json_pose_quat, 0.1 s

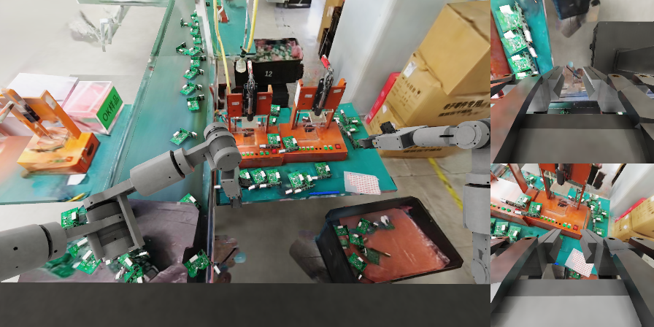R 660 -429 263, 64 10 -76, 31 -94 14, 29. L 488 27 139, 1 -13 -99, -100 -1 -1, 29. Base. Camera 106 0 885, 59 1 -81, 0 -100 -1
{"right": {"position": [0.660, -0.429, 0.263], "rotation": [0.011, 0.923, 0.172, 0.345], "gripper": 0.029}, "left": {"position": [0.488, 0.027, 0.139], "rotation": [0.042, 0.708, -0.704, 0.048], "gripper": 0.029}, "base": [0.000, 0.000, 0.000]}

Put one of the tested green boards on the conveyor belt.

{"right": {"gripper": 0.031}, "left": {"gripper": 0.031}, "base": [0.004, -0.002, 0.000]}
